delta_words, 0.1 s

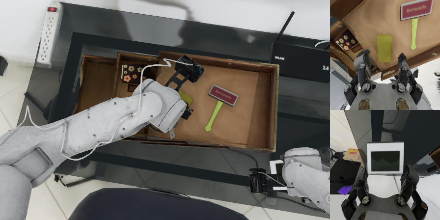R 374 965 43, 25 97 2, -5 -1 100, 95. L 34 881 236, 20 94 27, 80 0 -60, 72. Camera 1068, 0 97 24, 100 0 0

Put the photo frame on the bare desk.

R right 1 down 39 near 4 tipnear 1 close 41 L right 1 up 1 tipaway 0 open 1
